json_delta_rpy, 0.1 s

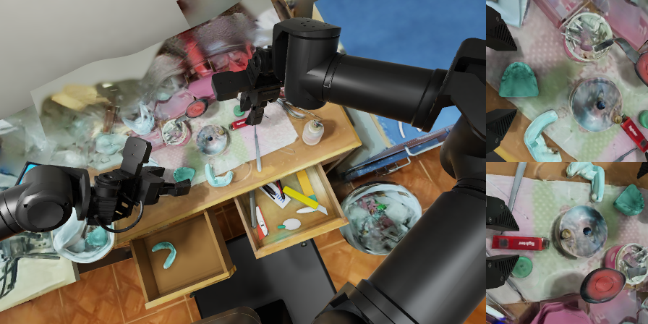R 456 -237 58, 1 37 -93, 100 -3 0, 32. L 370 18 61, 19 -19 -96, -71 -70 0, 76. Camera 178 -237 769, 22 9 -97, -36 -92 -16

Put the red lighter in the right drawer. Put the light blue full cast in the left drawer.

{"right": {"position": {"x": 0.0, "y": -3.7, "z": -2.2}, "rotation": {"roll": -1.8, "pitch": 0.3, "yaw": -0.2}, "grip": 0.31}, "left": {"position": {"x": 0.9, "y": -1.0, "z": -4.3}}}
